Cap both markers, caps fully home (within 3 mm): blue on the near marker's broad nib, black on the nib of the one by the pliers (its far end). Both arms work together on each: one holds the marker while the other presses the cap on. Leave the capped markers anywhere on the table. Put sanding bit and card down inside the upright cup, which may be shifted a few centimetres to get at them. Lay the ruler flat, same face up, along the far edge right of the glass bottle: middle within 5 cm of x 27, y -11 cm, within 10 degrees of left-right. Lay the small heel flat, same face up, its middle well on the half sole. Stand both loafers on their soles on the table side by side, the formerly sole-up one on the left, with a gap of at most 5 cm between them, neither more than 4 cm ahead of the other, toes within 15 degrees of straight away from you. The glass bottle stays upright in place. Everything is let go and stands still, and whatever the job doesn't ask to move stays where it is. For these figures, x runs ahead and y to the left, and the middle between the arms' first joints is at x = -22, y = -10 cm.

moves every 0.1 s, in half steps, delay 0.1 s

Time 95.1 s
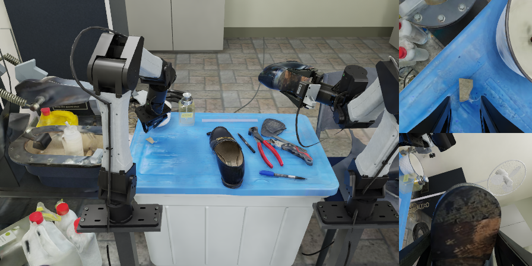C534 R561613486414492551520404518064 L455663493475594523570501572032

L492558501497502499500
L492558497
L494550496494500500500
L497544493494500500500
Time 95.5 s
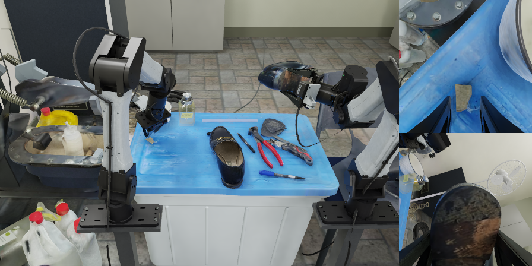C534 R561613486414492551520404518064 L455668493475594524570500572032

L499538492494500500500
L501534491
L500528489
L498526490
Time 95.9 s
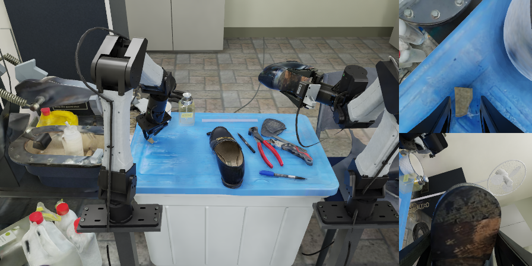C534 R561613486414492551520404518064 L455671493475594524570501572032

L496524491
L496524491
L496524491
L496524491
L496520491
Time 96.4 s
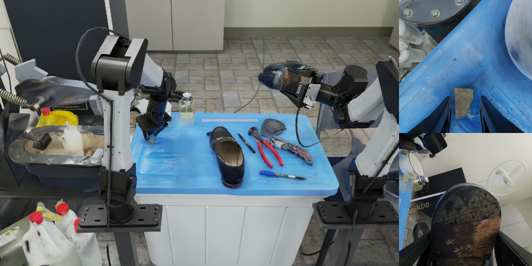C534 R561613486414492551520404518064 L455672493475594523570501572032

L498512494
L499506498499500498468
L501506497497500499468
L502506495497502499482
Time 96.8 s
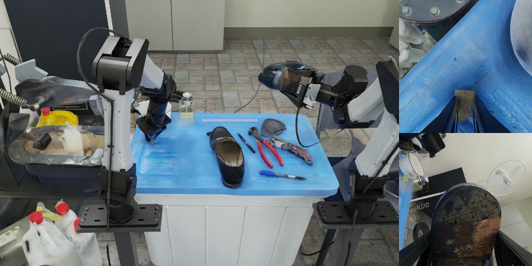C534 R561613486414492551520404518064 L455673493475594523570501572019

L502506495497502499482
L500504496497502499482
L497480477489502500490
L493456462482502503490
L497408449476510499490
L502362445476520494490
L509338490490526487490
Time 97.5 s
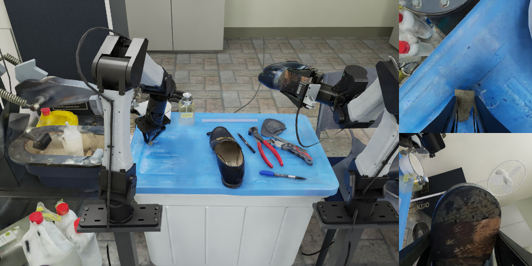C534 R561613486414492551520404518064 L455669488475596514571509570019

L510340526499530486490
L509400576495528487490
L512452611492528490490
L513496624487524494490
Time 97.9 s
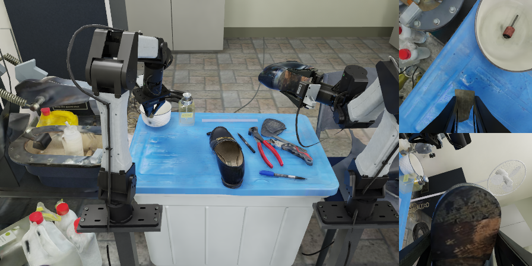C534 R561613486414492551520404518064 L457648497484597518579502561019

L511510614487520494490
L507494588496516495490
L503478572505512496490
L498472538506508498490
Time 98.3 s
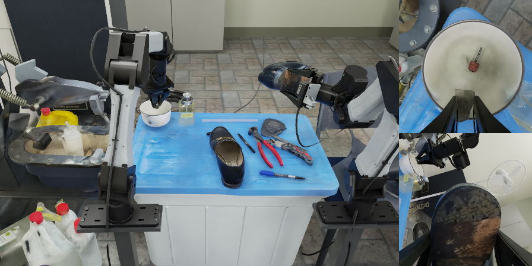C534 R561613486414492551520404518064 L459653516488598513584503554019

L497474520504504499490
L496478506
L496478506
L494478507
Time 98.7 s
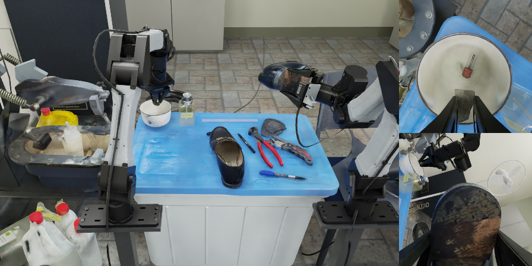C534 R561613486414492551520404518064 L459652519489598514585503552019

L495478509
L495482509
L498488505
L499492503
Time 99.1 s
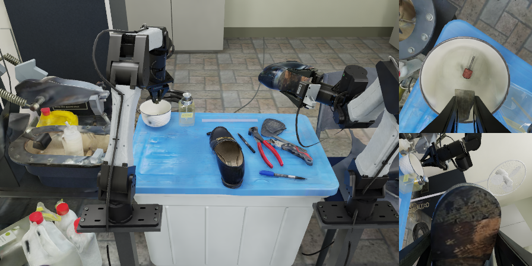C534 R561613486414492551520404518064 L459650520489598515585502552019

L501494502
L501494502
L500496500
hold
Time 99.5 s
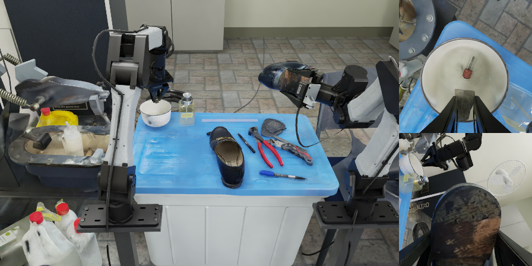C534 R561613486414492551520404518064 L459650520489598515585502552019

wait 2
R471502471500486500490 L497516514506500500490
R442502441500472500490 L494536528511502500490
R406502406500456500490 L490558528508502499490
R388502381500446500490 L486570525
R382502373498442501490 L490572517503500501490
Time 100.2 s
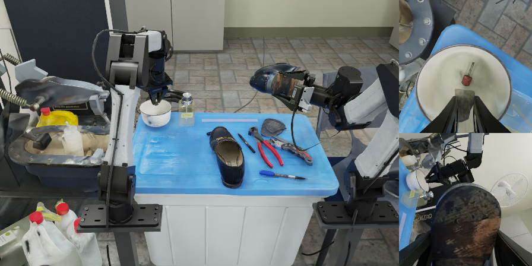C534 R551613477408491538517404520064 L457654522489598518586500552019

R383504374496444500490 L493578509498500501490
R397506388496450500490 L498570501494500502490
R409506403496456500490 L498560494494500500490
R435506435496470500490 L498544494494500502515
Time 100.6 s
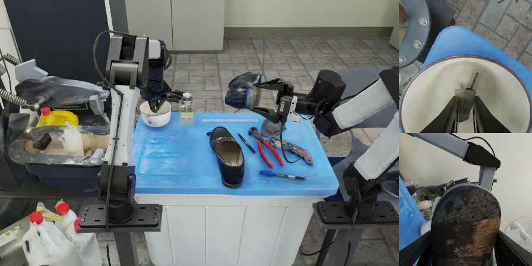C534 R532613456401491505510403524064 L456662523489598517586501552019

R449504460497480499490 L498532494496500501515
R471494488501492502490 L499526496496500501513
R483488500 L498524494
R492490507 L496488474488500503500
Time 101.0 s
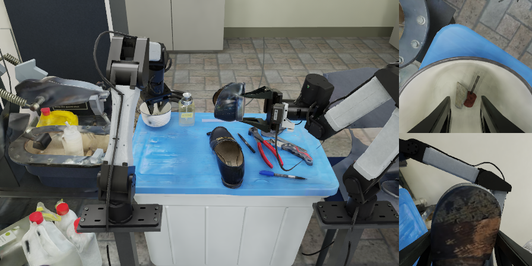C534 R525615447401492492505404527064 L456664523489598517585501552032

R494490507 L493450455478500504500
R494490507 L514396471488504487500
R493490505 L536354494504508468500
R495492504 L568350466510516434515
